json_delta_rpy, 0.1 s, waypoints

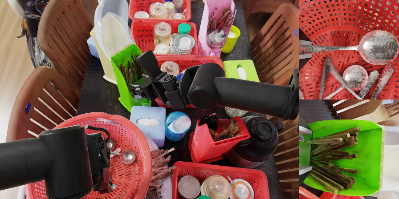R 582 -62 185, 69 34 -64, 45 -89 2, 53. L 272 120 191, -28 -8 -96, 94 -21 -26, 15. Camera 142 35 880, 46 -14 -88, -30 -95 0

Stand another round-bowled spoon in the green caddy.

{"right": {"position": {"x": -4.0, "y": -0.3, "z": 5.4}, "rotation": {"roll": 0.4, "pitch": 0.1, "yaw": 0.6}}, "left": {"position": {"x": 2.0, "y": -1.1, "z": 9.7}, "rotation": {"roll": -0.2, "pitch": 0.2, "yaw": 0.1}, "grip": 0.00}}
